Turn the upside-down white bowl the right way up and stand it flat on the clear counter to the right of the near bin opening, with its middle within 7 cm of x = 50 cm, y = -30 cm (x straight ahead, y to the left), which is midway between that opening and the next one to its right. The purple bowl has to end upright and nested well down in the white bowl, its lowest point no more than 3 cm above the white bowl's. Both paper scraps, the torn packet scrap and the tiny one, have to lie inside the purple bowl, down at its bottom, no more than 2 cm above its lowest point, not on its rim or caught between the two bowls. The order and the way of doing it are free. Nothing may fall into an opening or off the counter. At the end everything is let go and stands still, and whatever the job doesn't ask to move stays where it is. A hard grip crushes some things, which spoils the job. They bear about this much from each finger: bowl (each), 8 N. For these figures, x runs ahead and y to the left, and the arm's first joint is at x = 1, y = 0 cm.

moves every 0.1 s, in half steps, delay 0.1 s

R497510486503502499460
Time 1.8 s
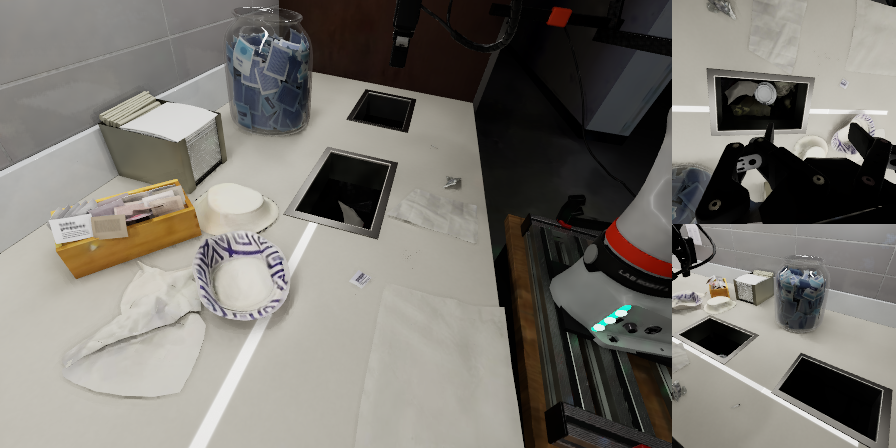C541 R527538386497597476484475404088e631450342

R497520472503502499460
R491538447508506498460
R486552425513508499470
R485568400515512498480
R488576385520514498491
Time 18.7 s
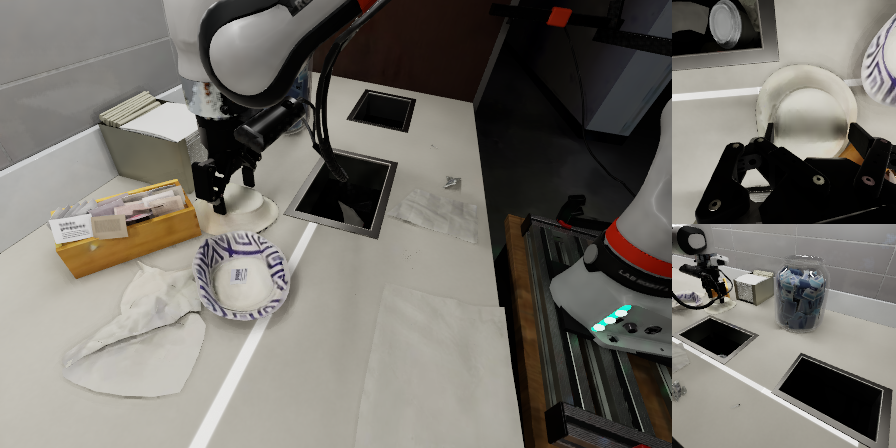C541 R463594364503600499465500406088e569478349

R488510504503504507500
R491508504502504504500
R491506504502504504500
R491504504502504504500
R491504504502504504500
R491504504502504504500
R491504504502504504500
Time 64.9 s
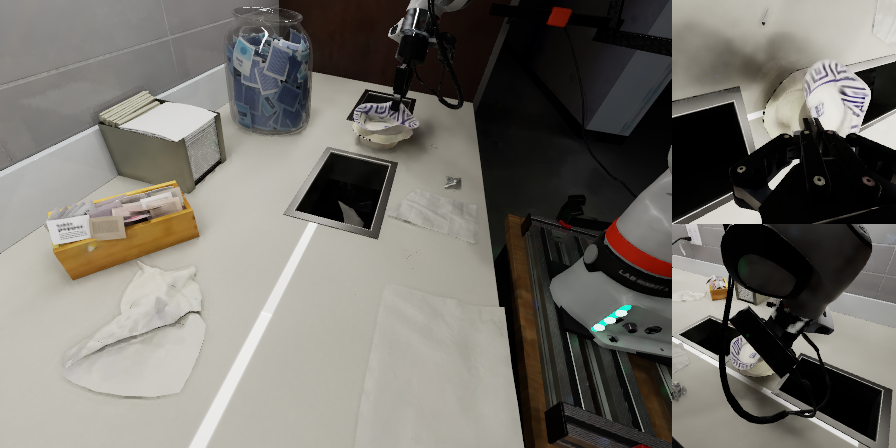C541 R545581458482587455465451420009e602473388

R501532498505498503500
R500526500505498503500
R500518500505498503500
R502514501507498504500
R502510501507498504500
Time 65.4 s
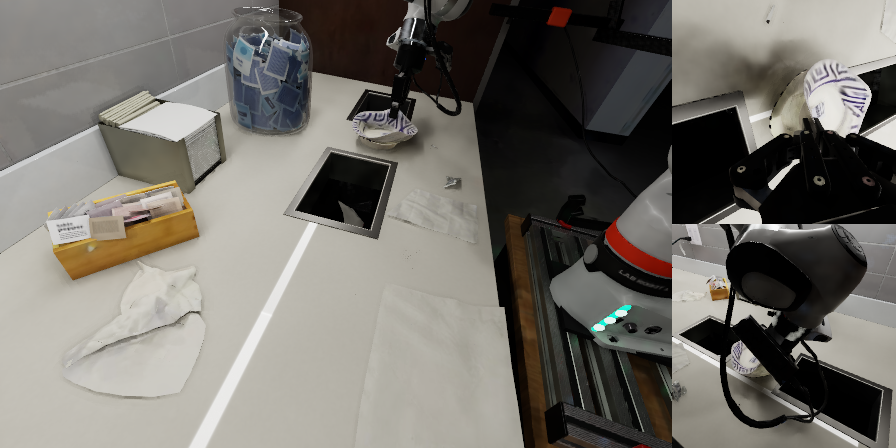C541 R545586458483587454464451420009e601474389

R502508501507498504500
R501508498507498504500
R501508498507498504500
R502506497504498505500
R502502494
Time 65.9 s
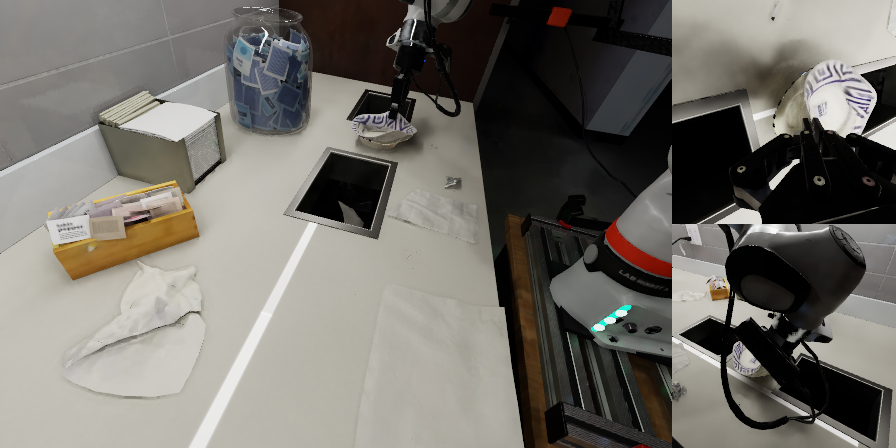C541 R546587459482588456465453419009e601474389

R500496493
R499492494
R496492495
R498494496
hold
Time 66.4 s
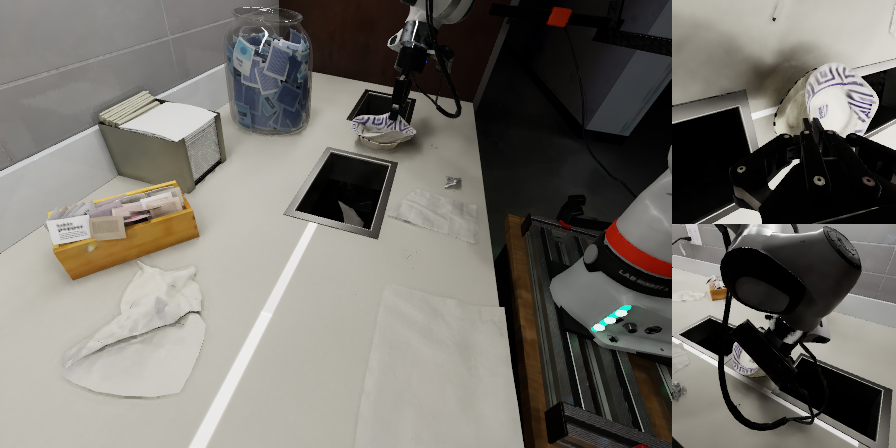C541 R546587458481588457466453419009e602473388

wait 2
R499504502
R500502504
R500502504
R500502504
R500502504
R500502504
R500502504
R500502504500500500516
R500502504500500500516
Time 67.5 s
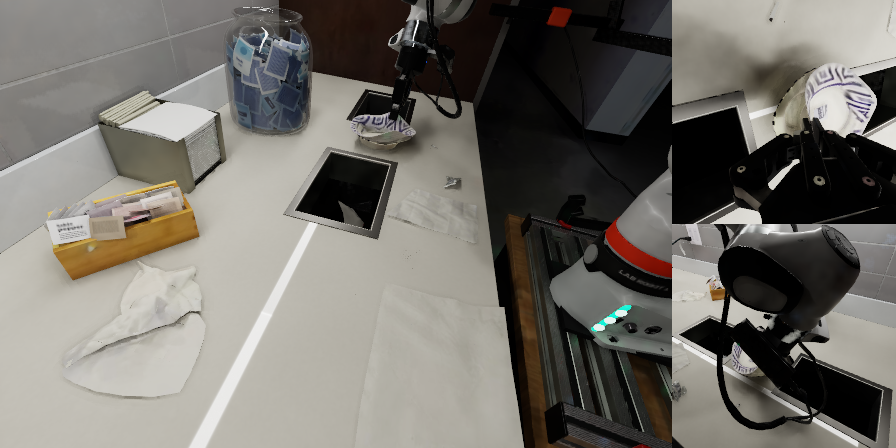C541 R546586457481588457466452419010e602473388

R500502504500500500513
hold
hold
hold
hold
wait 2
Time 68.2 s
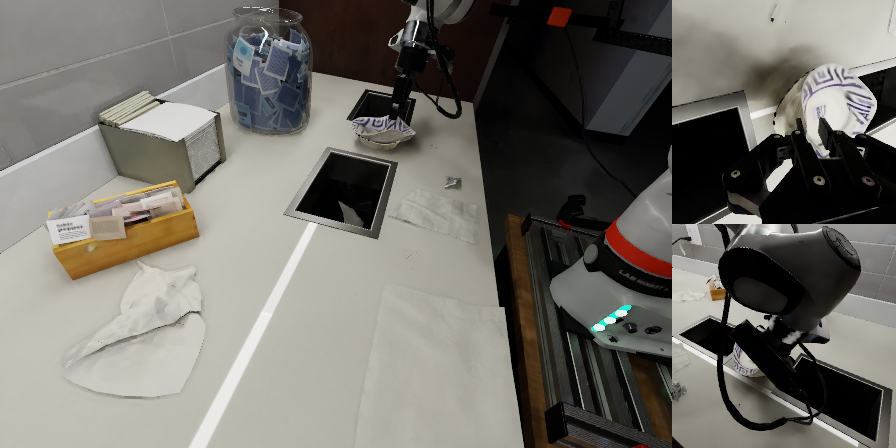C541 R546587458481588457466452419025e602473388

hold
hold
R500496500
R502492501
R505476508
R509462515
